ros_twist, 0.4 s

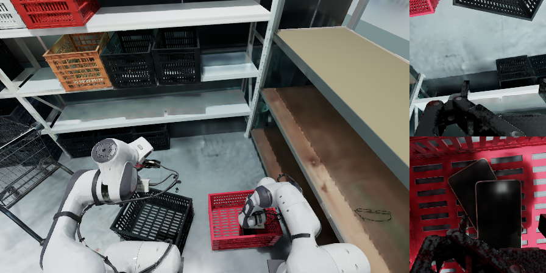R 370 -218 83, -22 -4 -97, -3 100 -4, 88. L 343 359 912, 46 0 -89, 1 100 1, 87. Camera -129 78 1607, 68 3 -73, 3 -100 -1

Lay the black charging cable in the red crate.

right_twist: {linear: {x: -0.003, y: -0.025, z: 0.177}, angular: {x: 0.00, y: 0.00, z: 0.00}}
right_gripper: {position: 0.088}
left_twist: {linear: {x: 0.000, y: 0.000, z: 0.000}, angular: {x: 0.00, y: 0.00, z: 0.00}}
left_gripper: {position: 0.088}
